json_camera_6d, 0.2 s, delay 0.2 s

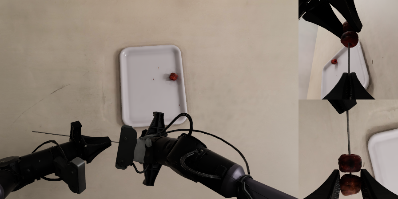R -17 114 749, -36 7 93, 15 -98 13, 24. L -109 107 750, 84 -23 48, -9 83 55, 2. Camera 883, 0 -29 -96
{"right": {"position": [-0.017, 0.114, 0.749], "rotation": [-0.921, -0.187, -0.341, 0.151, -0.980, 0.131], "gripper": 0.024}, "left": {"position": [-0.109, 0.107, 0.750], "rotation": [0.529, 0.504, -0.683, -0.086, 0.832, 0.548], "gripper": 0.002}}

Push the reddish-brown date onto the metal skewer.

{"right": {"position": [-0.033, 0.113, 0.750], "rotation": [-0.922, -0.185, -0.339, 0.148, -0.980, 0.130], "gripper": 0.020}, "left": {"position": [-0.109, 0.107, 0.750], "rotation": [0.529, 0.505, -0.682, -0.086, 0.832, 0.549], "gripper": 0.000}}
